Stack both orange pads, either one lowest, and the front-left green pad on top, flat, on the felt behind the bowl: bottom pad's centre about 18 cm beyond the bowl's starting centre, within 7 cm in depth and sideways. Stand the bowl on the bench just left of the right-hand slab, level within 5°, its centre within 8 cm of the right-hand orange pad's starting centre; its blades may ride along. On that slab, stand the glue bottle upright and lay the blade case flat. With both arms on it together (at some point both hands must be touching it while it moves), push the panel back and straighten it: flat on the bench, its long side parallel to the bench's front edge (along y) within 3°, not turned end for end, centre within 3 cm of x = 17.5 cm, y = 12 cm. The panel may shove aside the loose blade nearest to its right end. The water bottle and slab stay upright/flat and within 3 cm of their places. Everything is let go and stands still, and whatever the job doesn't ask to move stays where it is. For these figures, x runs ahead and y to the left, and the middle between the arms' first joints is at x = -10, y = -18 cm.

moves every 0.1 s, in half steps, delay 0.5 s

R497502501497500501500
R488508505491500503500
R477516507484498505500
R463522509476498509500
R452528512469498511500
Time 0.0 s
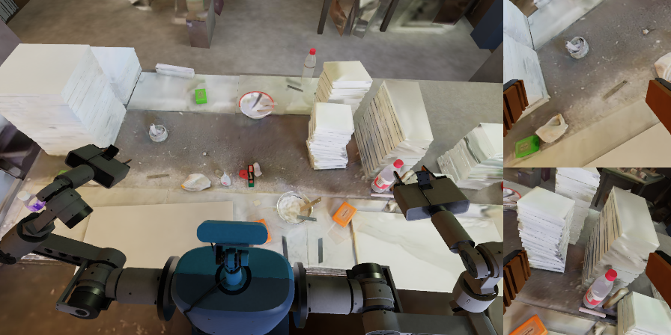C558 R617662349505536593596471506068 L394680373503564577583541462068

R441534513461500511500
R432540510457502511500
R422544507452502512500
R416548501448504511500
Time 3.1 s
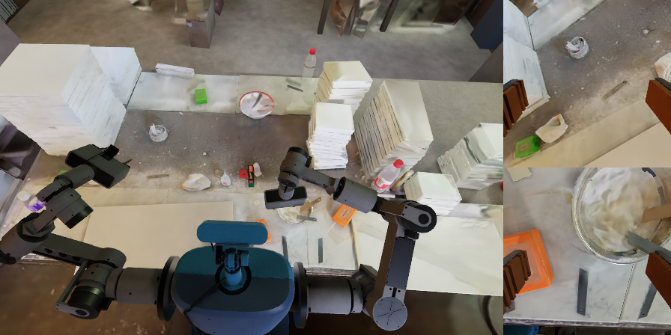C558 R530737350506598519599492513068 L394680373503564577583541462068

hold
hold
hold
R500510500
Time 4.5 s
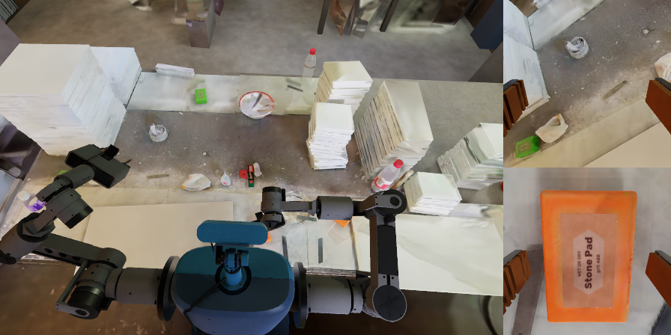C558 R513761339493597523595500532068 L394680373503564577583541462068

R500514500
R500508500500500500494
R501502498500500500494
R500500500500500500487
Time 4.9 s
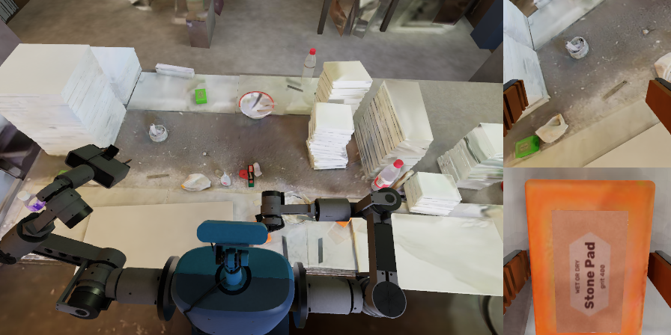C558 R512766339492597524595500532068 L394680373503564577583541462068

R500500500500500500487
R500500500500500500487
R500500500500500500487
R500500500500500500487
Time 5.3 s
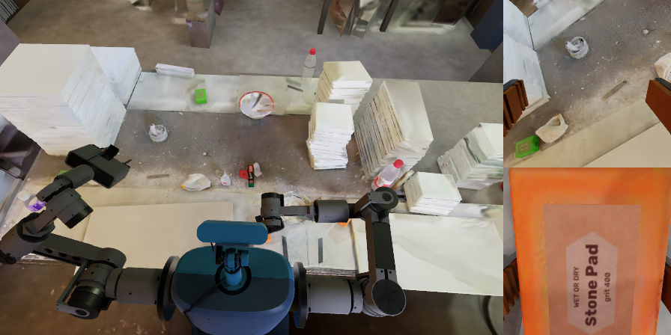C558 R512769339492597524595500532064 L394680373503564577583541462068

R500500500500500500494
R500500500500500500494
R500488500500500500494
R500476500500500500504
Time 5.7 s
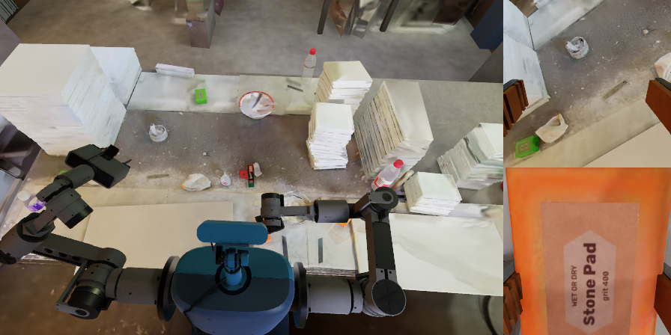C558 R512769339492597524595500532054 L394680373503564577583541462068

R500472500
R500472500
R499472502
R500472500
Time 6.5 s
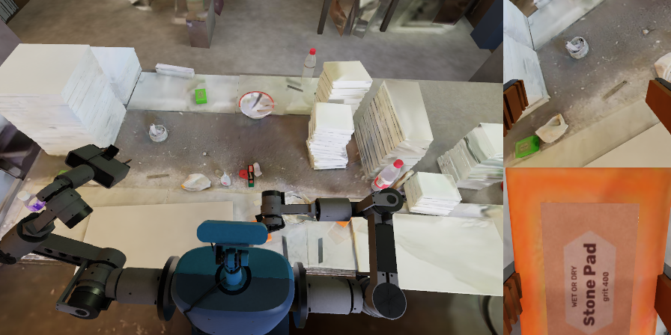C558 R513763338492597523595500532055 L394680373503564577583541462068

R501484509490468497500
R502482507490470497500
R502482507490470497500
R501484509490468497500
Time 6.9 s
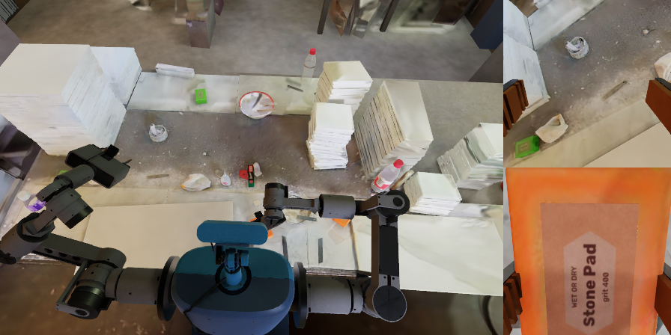C558 R513759339491598519589500545055 L394680373503564577583541462068

R501484509490468497500
R502484507490468497500
R501490503494482498500
hold
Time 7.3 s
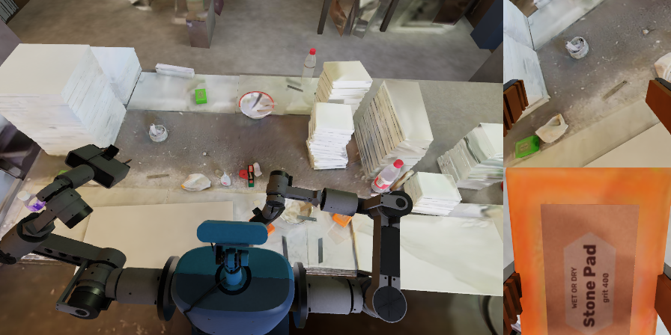C558 R513755341490599509576502565055 L394680373503564577583541462068

hold
hold
hold
R508498536503506503500
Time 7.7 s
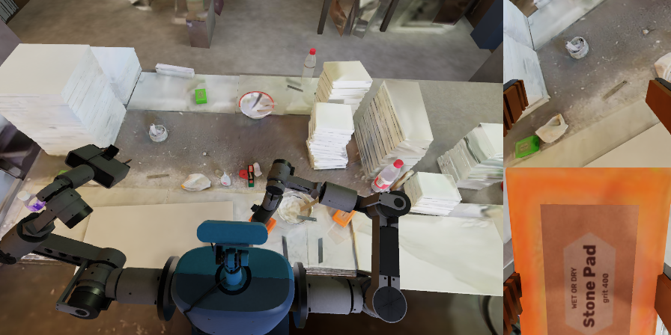C558 R513752343491600501559505581055 L394680373503564577583541462068

R540488626512518510500
R596482715523532514500
R659486747528542511500
R688494714524540503500
R649500633515528498500
R564502550507512498500
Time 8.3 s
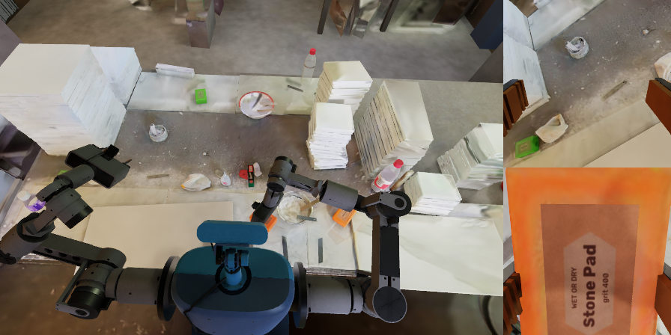C558 R515751350489599503560504580055 L394680373503564577583541462068

R512500508
hold
hold
hold
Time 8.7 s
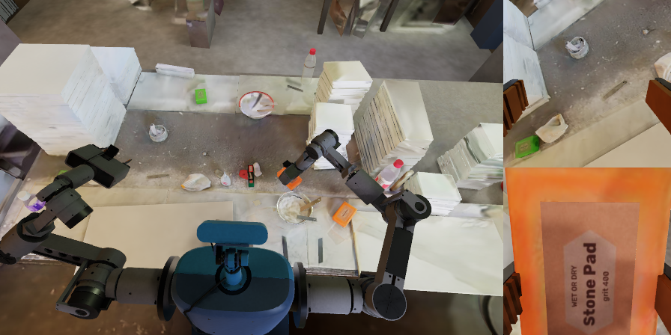C558 R546748394487596524579495561055 L394680373503564577583541462068

R501510503497482501500
R501520504497466501500
R500524506497464501500
R500524506496462501500
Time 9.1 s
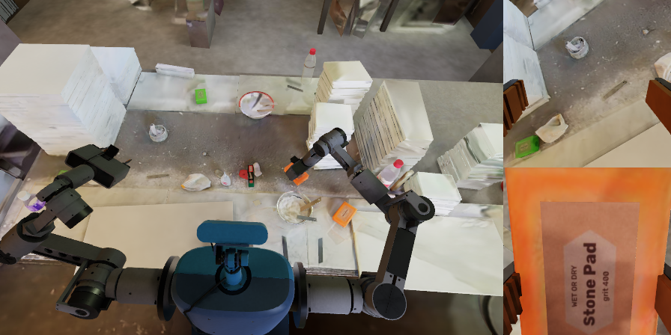C558 R551748398489596526580493559055 L394680373503564577583541462068

R501524504496464501500
R499524502496464501500
R501524504496462499500
R501524504496462501500
R499524504496462501500
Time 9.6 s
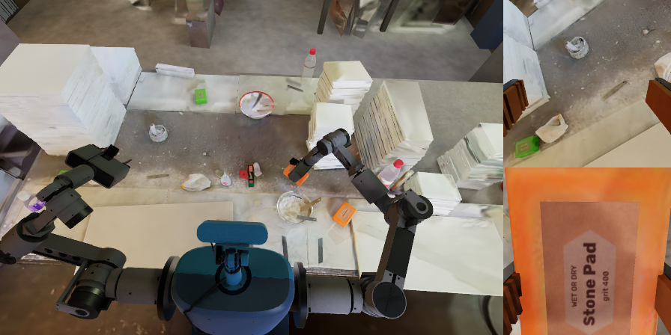C558 R551752399483596521564494577055 L394680373503564577583541462068

R499524504496464501500
R499522504496464501500
R499524502496462501500
R498524499498478499500
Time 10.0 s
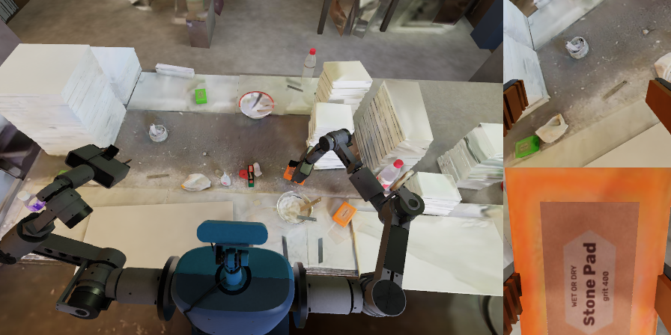C558 R551757400478597513538496592054 L394680373503564577583541462068

R496524499
R500526500
R500526500
R500520500
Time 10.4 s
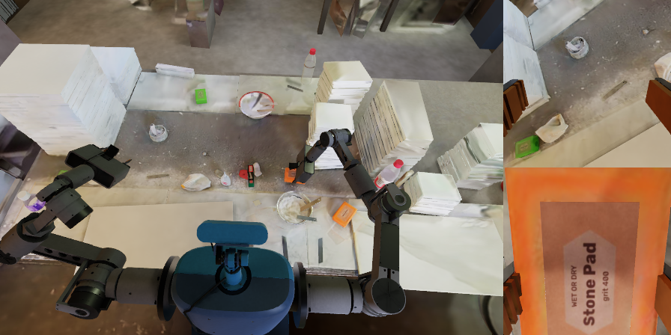C558 R552762401476597504510499599054 L394680373503564577583541462068

R500512500
R500510500
R500512500
R500506500500500500514
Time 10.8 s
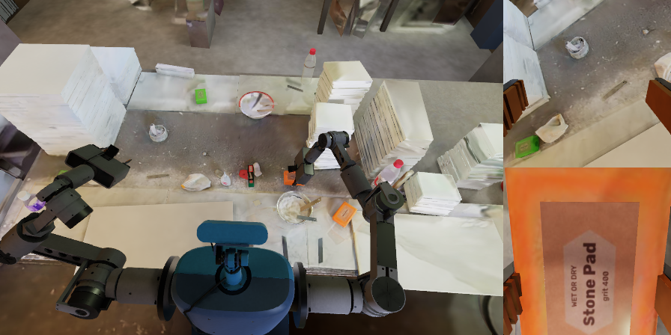C558 R551767401476597501504500600054 L394680373503564577583541462068

R500502500500500500514
R500500500500500500505
hold
hold
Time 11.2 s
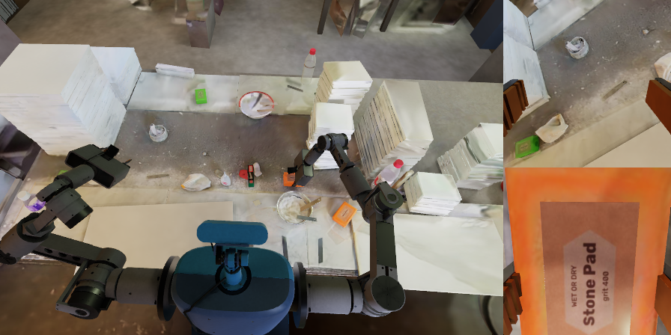C558 R551770401476597501504500600055 L394680373503564577583541462068

hold
R500488500
R500478500
R500474500
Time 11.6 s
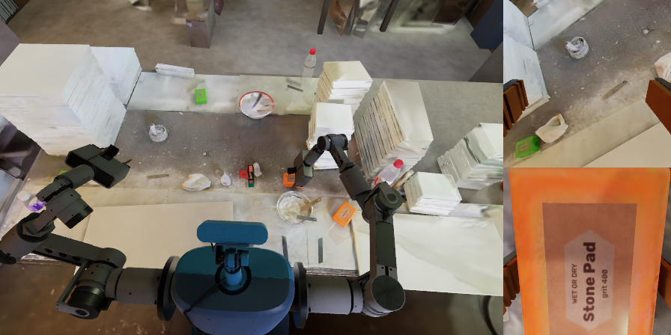C558 R551770401476597501504500600068 L394680373503564577583541462068

R500472500
R500472500
R500472500
R496478501508508507494
R490482499515516513494
R494484498516518516492
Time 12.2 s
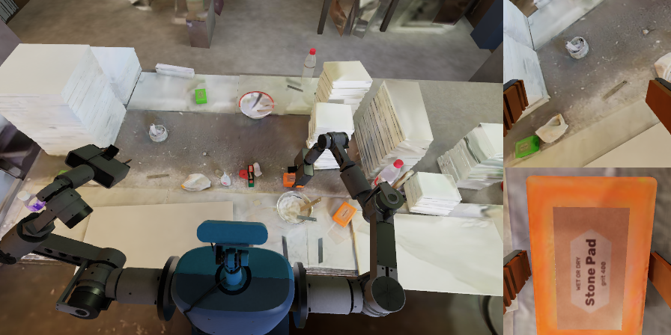C558 R552767401476597501504500600068 L394680373503564577583541462068

R494484500516518516493
R494484500516520516500
R494484498518518516500
R498490499510510507500
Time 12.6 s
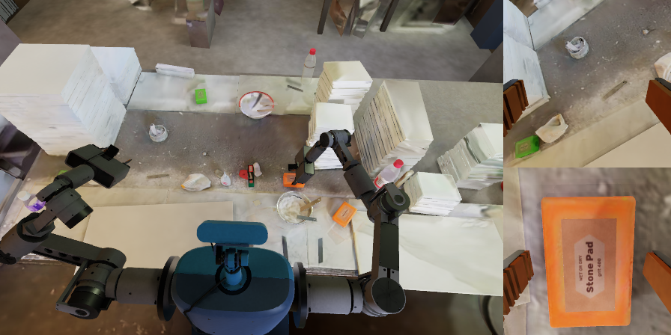C558 R550762401473596506508496600064 L394680373503564577583541462068

hold
hold
hold
hold
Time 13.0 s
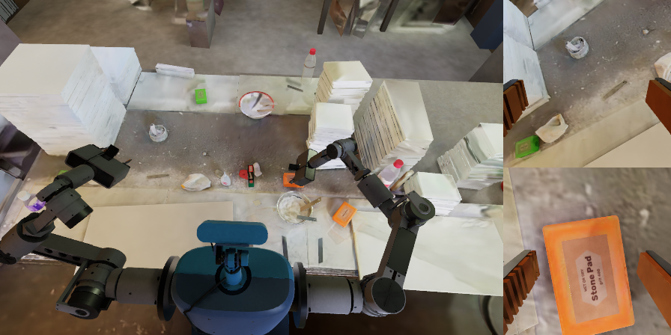C558 R548758400464591522523486596058 L394680373503564577583541462068

R487502502501502503500
R451506510504506508500
R405510514507510517500
R363510509509510526500
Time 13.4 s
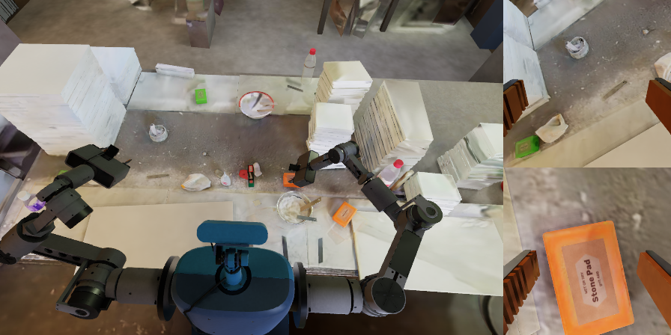C558 R548757400463589525526484595057 L394680373503564577583541462068

R335504498508512534500
R321496482504510539500
R324486466502508540500
R344478457498506539500
R377478457496502532500
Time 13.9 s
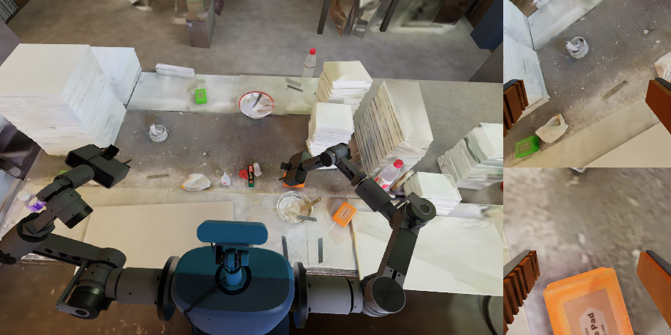C558 R534758403456584531534483593057 L394680373503564577583541462068

R425484470498500520500
R470494488500500508500
R494500498
hold
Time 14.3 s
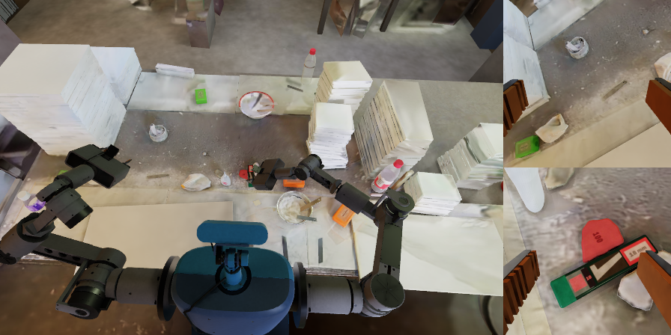C558 R498756399437568538545493589057 L394680373503564577583541462068

hold
hold
R493504502
R485510502500502500500
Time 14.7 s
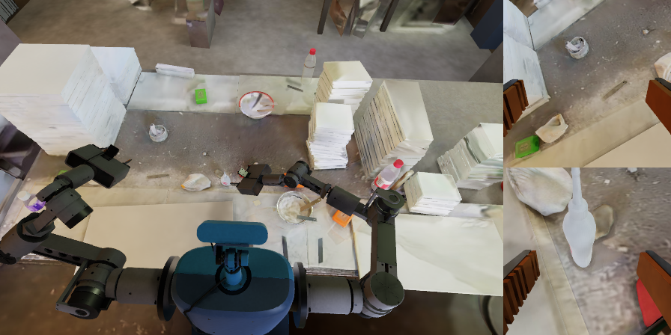C558 R485753394429560537546500589057 L394680373503564577583541462068

R481512500
R479512500501502498500
R479512500
R479512500500502500500
R480514504
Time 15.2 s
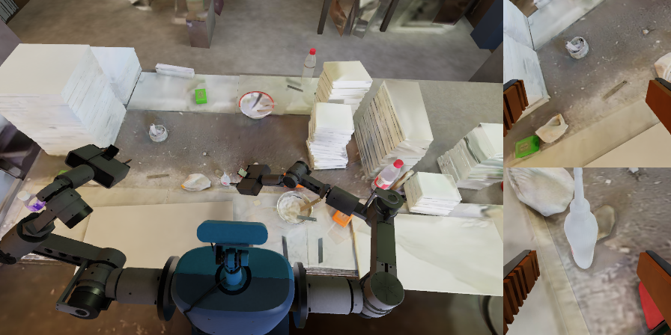C558 R484754394429560537547500589057 L394680373503564577583541462068

R481516509
R481518509
R481516509
R479516508
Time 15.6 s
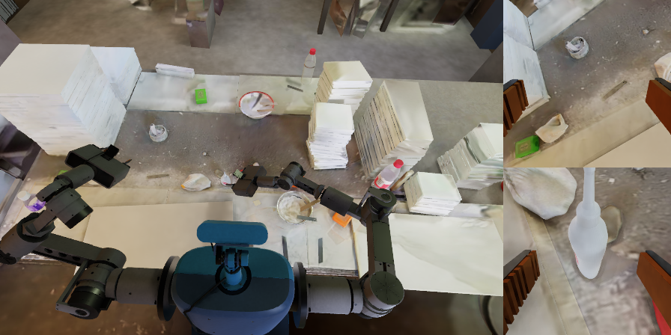C558 R480756394430560539548500588057 L394680373503564577583541462068

R479516508
R484512505
R488510505
R495504503500500500494
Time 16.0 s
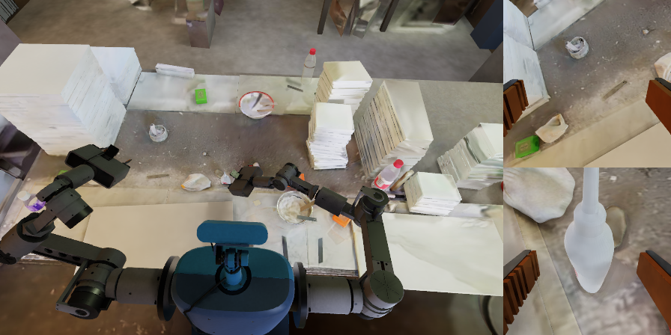C558 R476760396431560539549500587057 L394680373503564577583541462068

R498500499500500500494
R500500500500500500487
R500500500500500500487
R500500500500500500487
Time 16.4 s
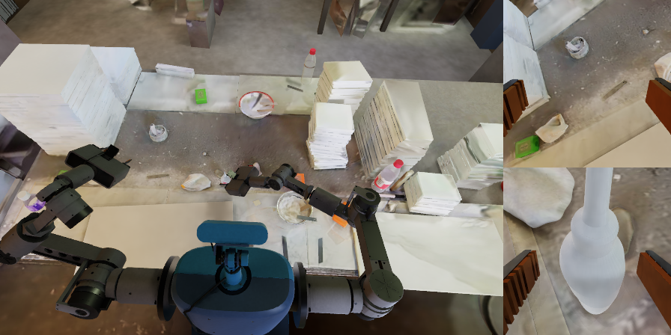C558 R472763398430560539549500587057 L394680373503564577583541462068

R500500500500500500487
R500500500500500500487
R500500500500500500487
R500500500500500500487
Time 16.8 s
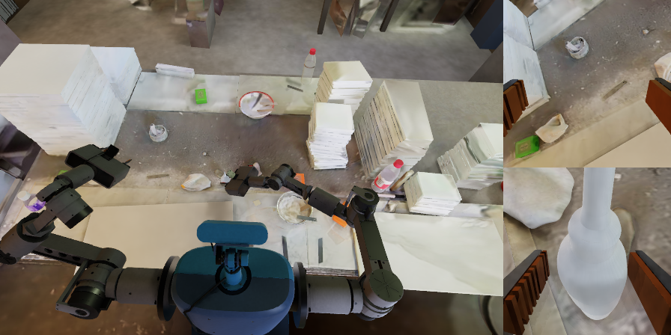C558 R472763398430560539549500587044 L394680373503564577583541462068

R500500500500500500494
R500500500500500500494
R500488500500500500494
R500478500500500500504
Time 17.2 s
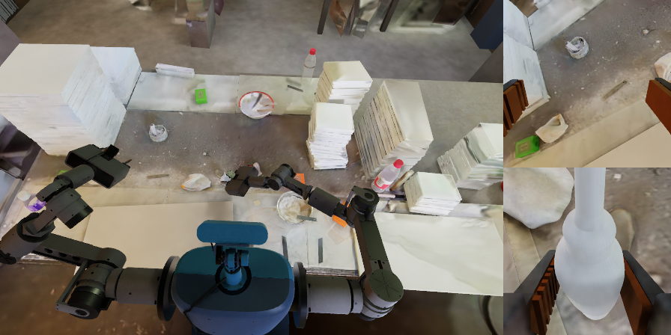C558 R472763398430560539549500587030 L394680373503564577583541462068

R499472502
R500472500
R500472500
R500472500
